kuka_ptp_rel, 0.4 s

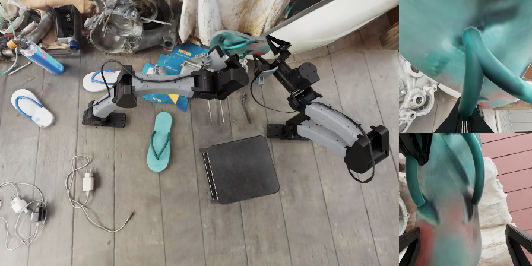R joints 36 47 17 33 -7 -79, 252 -231 258, 74 67 6, 8 -17 98, 97. L joints -82 137 128 -25 -60 -93, 224 -136 232, 91 -30 -29, 10 -51 85, 5. Camera -204 -29 890, 19 1 -98, 7 -100 0

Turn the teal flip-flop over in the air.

R: PTP_REL {A1 -1.94, A2 2.98, A3 0.50, A4 2.42, A5 -2.24, A6 0.00}
R: GRIP(98.0)
L: PTP_REL {A1 -0.06, A2 0.14, A3 0.29, A4 -0.30, A5 0.18, A6 -0.14}
L: GRIP(0.0)
